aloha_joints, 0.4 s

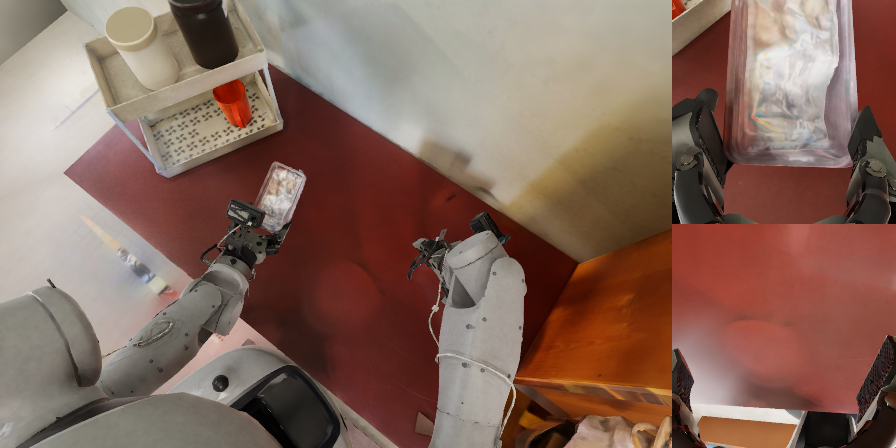R joints -32 -98 47 -52 -51 43 79, 497 54 153, 11 23 -97, -7 -97 -24, 119. L joints 120 -96 -96 -110 87 18 -4, 312 374 116, 80 44 -40, 45 -89 -7, 85. Camera 232 51 966, 20 24 -95, 76 -65 0
[2.102, -1.679, -1.682, -1.916, 1.523, 0.308, -0.074, 0.70, -0.562, -1.707, 0.828, -0.903, -0.889, 0.750, 1.386, 0.99]

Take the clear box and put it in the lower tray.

[2.012, -1.718, -1.870, -1.788, 1.370, 0.427, 0.104, 0.37, -0.546, -1.690, 0.780, -0.904, -0.817, 0.772, 1.361, 1.00]
